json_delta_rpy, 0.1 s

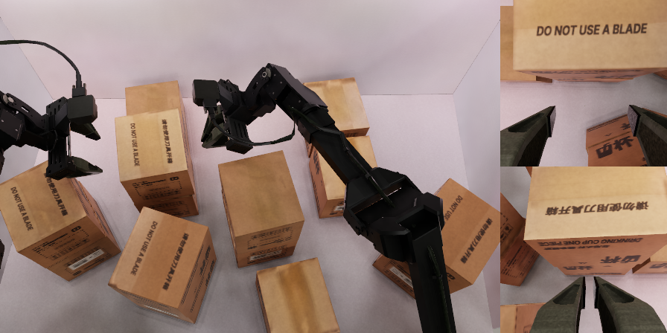R 440 87 230, -17 64 -75, 98 20 -5, 6. L 407 305 235, 9 -44 -90, -98 -20 0, 69. Camera 11 1 985, 44 0 -90, 0 -100 0

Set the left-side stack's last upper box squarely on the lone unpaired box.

{"right": {"grip": 0.08}, "left": {"position": {"x": 0.1, "y": 0.1, "z": 0.3}}}
